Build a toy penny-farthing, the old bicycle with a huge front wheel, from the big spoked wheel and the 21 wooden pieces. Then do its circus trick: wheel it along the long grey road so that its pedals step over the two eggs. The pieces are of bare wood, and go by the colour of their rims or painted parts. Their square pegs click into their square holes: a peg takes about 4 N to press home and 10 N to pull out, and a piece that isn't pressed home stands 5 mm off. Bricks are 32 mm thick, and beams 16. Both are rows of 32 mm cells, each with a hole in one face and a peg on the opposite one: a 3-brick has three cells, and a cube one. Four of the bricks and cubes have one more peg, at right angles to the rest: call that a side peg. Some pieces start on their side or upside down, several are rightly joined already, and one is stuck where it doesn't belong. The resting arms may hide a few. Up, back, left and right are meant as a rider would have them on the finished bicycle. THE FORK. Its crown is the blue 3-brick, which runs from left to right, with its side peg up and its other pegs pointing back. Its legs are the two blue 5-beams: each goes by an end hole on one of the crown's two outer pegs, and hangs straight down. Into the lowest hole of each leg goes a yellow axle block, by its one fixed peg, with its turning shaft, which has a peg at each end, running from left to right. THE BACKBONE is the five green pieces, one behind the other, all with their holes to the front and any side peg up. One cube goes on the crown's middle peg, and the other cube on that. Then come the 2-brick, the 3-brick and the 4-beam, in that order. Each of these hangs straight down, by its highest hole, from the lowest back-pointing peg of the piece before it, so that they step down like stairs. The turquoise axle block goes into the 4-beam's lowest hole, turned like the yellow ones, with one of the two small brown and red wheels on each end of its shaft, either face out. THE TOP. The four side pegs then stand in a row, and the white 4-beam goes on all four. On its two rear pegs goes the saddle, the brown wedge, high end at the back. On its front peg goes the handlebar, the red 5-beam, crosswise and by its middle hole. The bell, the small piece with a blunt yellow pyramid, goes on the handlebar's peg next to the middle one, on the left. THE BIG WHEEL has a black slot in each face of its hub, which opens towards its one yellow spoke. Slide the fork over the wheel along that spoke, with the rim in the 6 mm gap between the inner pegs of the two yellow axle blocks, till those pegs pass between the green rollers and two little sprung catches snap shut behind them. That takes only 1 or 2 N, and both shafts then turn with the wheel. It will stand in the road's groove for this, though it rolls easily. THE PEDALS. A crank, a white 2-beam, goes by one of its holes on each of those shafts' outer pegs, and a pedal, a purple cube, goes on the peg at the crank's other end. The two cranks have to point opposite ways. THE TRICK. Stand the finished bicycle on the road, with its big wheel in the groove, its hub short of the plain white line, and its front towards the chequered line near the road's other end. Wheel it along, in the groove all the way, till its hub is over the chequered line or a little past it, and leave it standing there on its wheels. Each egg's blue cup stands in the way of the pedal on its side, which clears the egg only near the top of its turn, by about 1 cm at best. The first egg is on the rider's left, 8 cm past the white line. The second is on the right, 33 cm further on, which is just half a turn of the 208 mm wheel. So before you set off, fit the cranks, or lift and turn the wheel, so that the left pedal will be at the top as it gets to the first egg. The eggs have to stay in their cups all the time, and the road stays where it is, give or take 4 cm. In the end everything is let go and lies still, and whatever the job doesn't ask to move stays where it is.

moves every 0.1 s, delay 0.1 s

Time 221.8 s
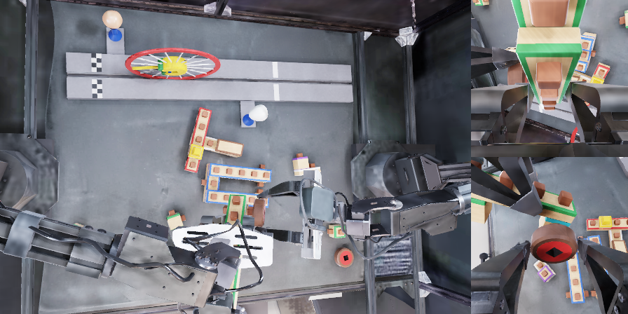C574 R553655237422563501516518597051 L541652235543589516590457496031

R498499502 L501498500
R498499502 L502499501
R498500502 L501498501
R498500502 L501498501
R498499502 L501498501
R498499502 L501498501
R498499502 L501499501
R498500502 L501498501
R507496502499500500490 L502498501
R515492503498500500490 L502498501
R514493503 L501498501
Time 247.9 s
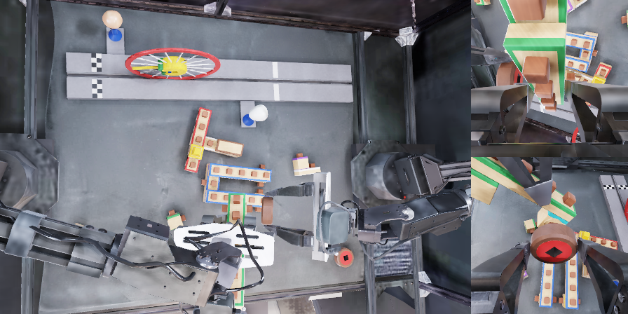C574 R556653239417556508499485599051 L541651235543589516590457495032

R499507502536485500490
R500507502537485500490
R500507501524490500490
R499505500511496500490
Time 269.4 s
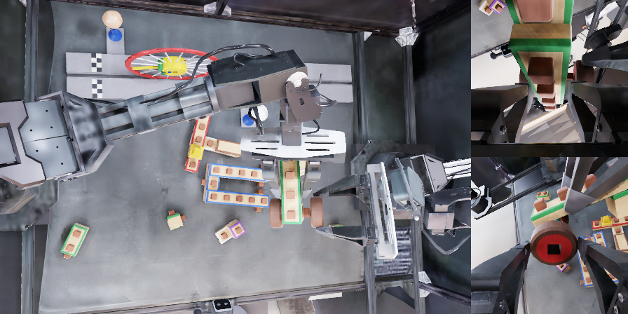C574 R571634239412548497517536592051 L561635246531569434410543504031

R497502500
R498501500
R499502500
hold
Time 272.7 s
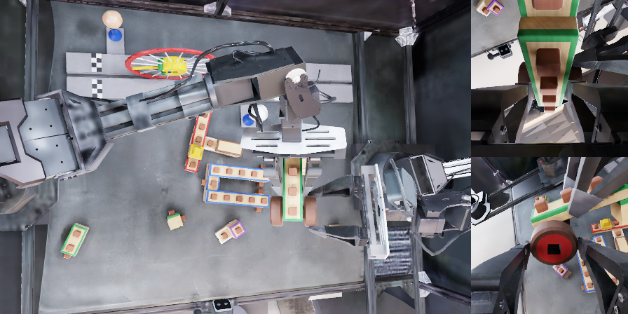C574 R569636239411545501520537591051 L561635247532568434410544501031

R496507502504501500490 L507488497497498495490
R496506503503500499490 L507489498498498495490
R496506503 L507489498498497495490
R499504502 L504493498499498497490
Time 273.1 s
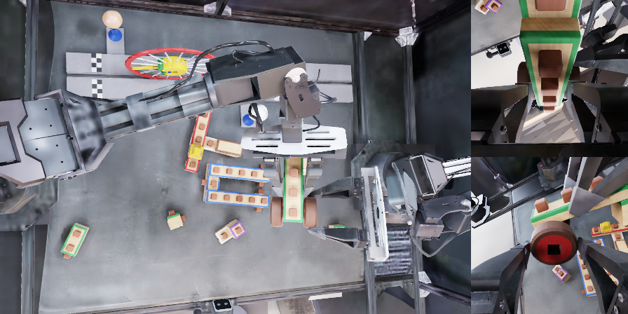C574 R569636239410543502519536591051 L561634247532567433410544501031

R502502501 L501497499501500499490
R504499500501500500490 L498499499502501500490
R506496498 L495502498503502501490
R505496497 L496501497
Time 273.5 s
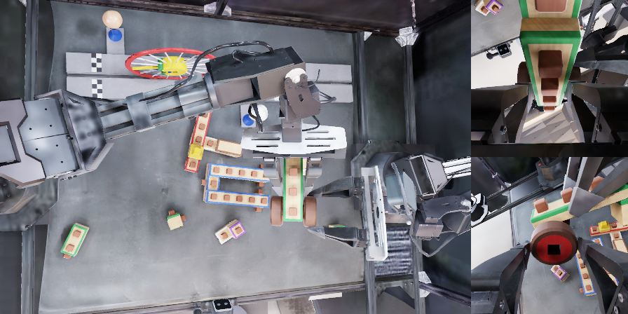C574 R569636239410544503520535592051 L562635247533568434410544501031

R504496497 L496499497
R503495496 L496499496
R503495496 L496499496
R503495496 L496499496
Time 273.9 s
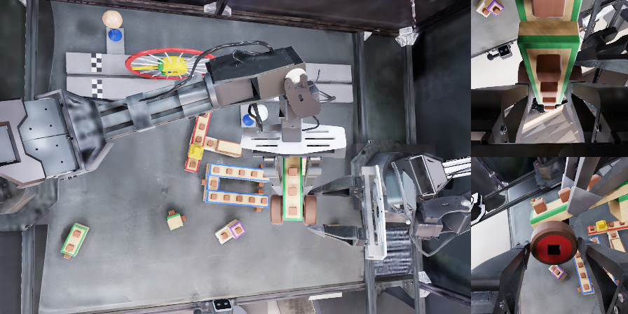C574 R569637240411545504521534592051 L562635247533568435410544501031

R503495496 L496499496
R503495496 L497498497
R503495496 L497498497
R503495496 L496499497
R503495496 L496499496
R503495496 L496499496
R503495496 L496499496
R503495496 L496499497
R503495496 L496499496
R503495496499498501514 L496499496
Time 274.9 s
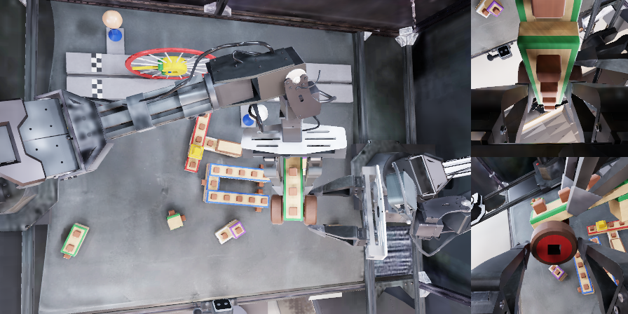C574 R570637240411545504521534592051 L562635247533568435410544501031

R503495496499498501513 L496499496
R502495496499499501511 L496499497
R500496497
R512492497 L507508495500494503490
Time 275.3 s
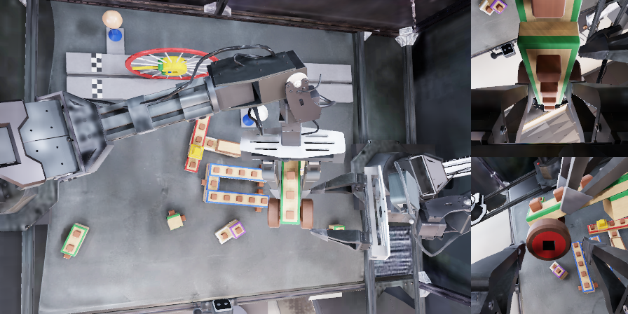C574 R570636239411545503521534592063 L560635246530569434410543503031

R523486497 L514519489499488508490
R535500513497505494500 L523534479498481513490
R541517529494510488500 L530544473498477516490
R541533543491515482500 L534552470498474516490
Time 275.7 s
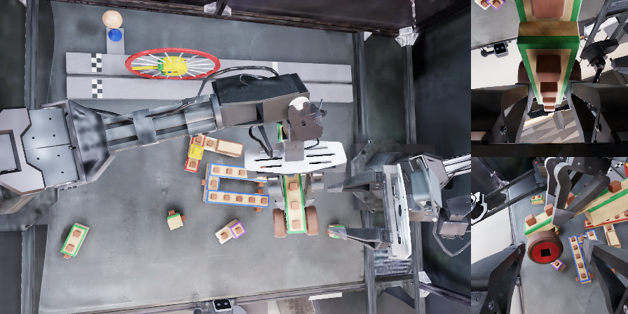C574 R579634242412548505524536590063 L565641240533571438406533489031

R538541550488519480500 L537559470498473516490
R537544550485522481500 L538563471499473514490
R538543546483523482500 L538564472499474513490
R536538538483522485500 L537563472498474510490
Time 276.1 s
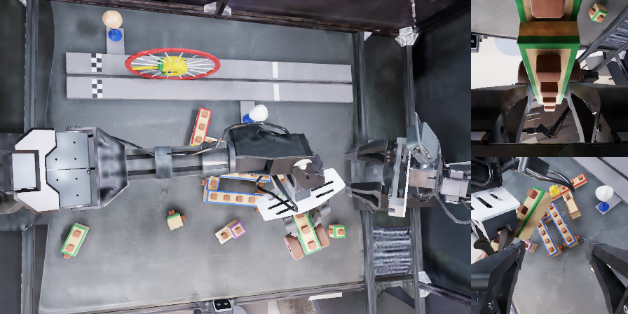C574 R593647259428567516552538576063 L578658228539575446411516458031

R533533531484521488500 L537563472498474508490
R526525523486516491500 L537562472497475506490
R519520518489513493500 L536563472497476505490
R510512510493508496500 L537559473496477502490
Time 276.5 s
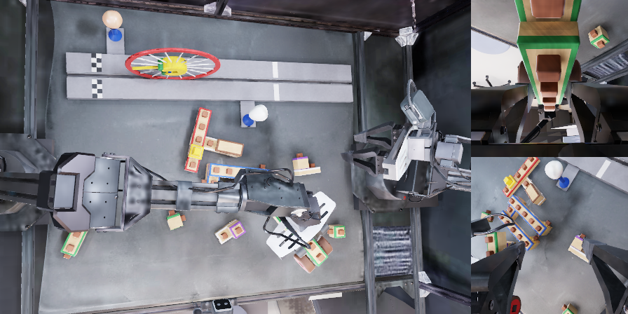C574 R603657270442579519572540556063 L589675217545577455424507435031

R504507503496504498500 L537555473495478499490
R500504500 L531550479495482498490
R499503500 L525546486496486498490
R499502501 L516538495498492498490
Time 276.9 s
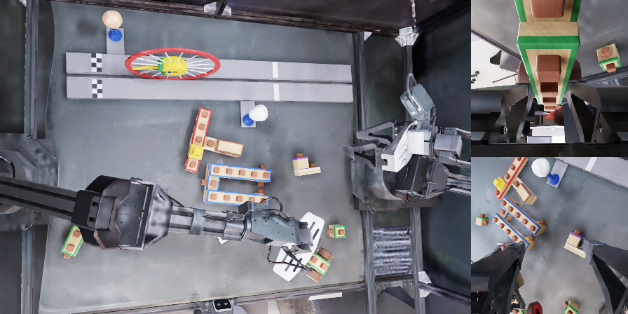C574 R606659273445582518577541549063 L600696204555575463445500417031

R499503501 L510532504499495498490
R499502501 L506520507500497499490
R499502501 L504513508
L501511508
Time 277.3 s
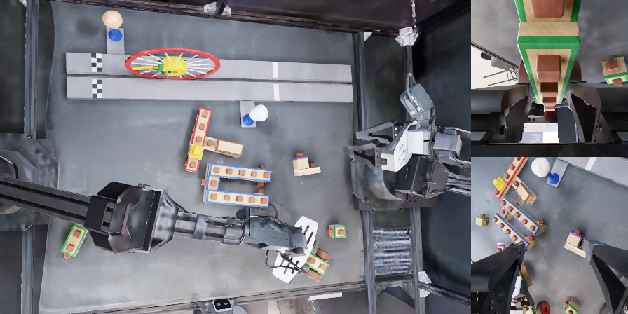C574 R606659273446582518577541548063 L603703202559573464449499414031

L502508508
L502509507
L502509507
L502505507
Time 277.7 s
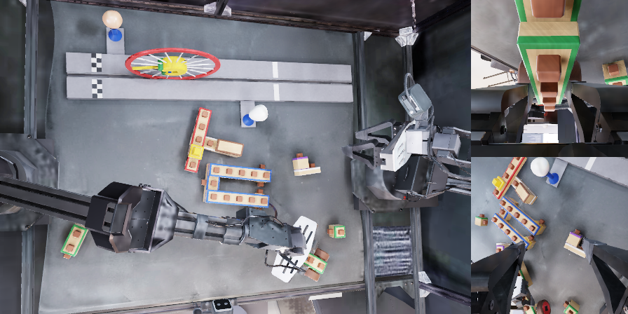C574 R606660273446582518578541548063 L603705202558573465449499414031

L502502507
L502501506
L501501504
hold
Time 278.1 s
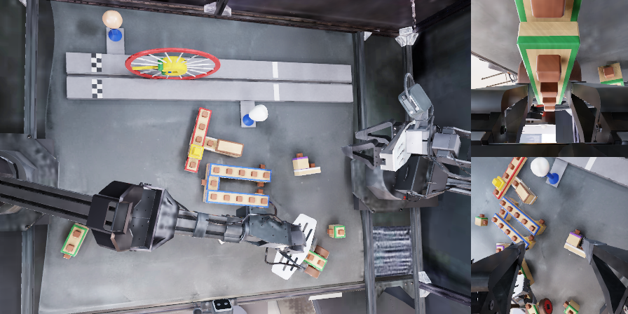C574 R606660273446582518578541548063 L604705204559573465449500414031

hold
L499502499
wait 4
R500507490496501499500 L500500499500500500514
R500515479491503499500 L500499500500500500512
R499526462485505496500 L499500499500500500510
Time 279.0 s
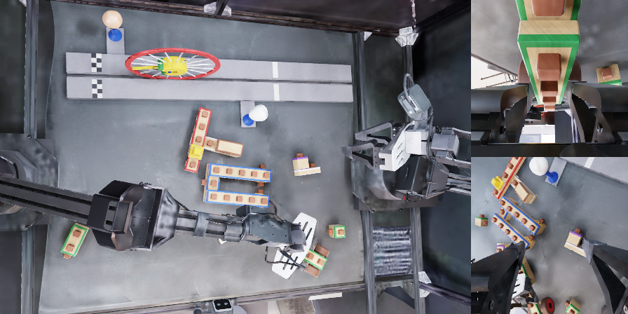C574 R606661272447583516579542545063 L604706204559573466450500414036

R499533451481506493500
R503537444480506489500 L492490505
R509539442481506486500 L484481509
R515538441484506484500 L466472518503507501520
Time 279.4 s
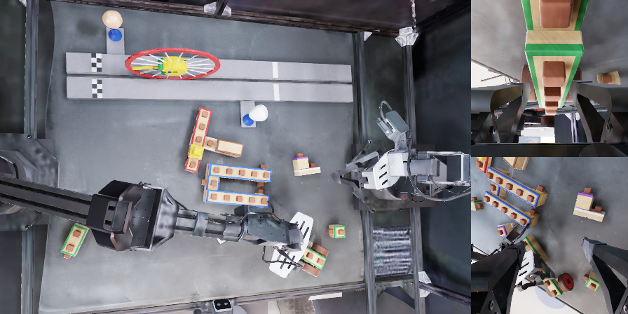C574 R607672255455590501586543527063 L602707205557575466450499413041

R519538441487507483500 L452468526506513502520
R525538444492507481500 L441476532507517503510
R530539447496506480500 L436485534506520504500
R534538453500506480500 L433491533504521503500
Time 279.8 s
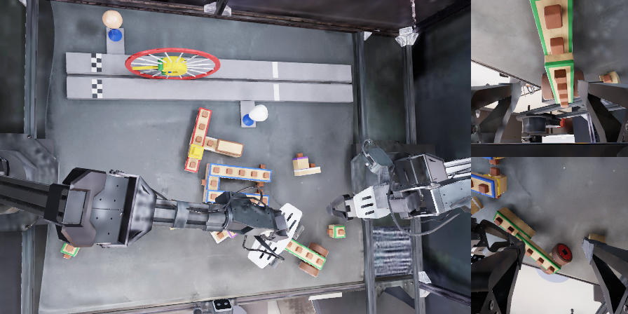C574 R614685235475596491596526510063 L584701212548579462435503424060

R536537458504506481500 L431493531503521503500
R534533467506505484500 L430494530501520501500
R530530473507504488500 L431495530499520500500
R519526485505502493500 L431499529496518500500
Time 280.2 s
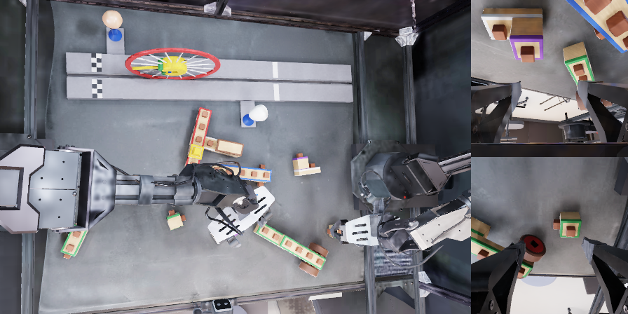C574 R625698220496600496600504502063 L560699222534582454416504445060

R511524493503500496500 L431503530494516500500
R505515500 L432509528492513500500
R504507501 L434514527491511500500
R504502501 L443519520490507500500
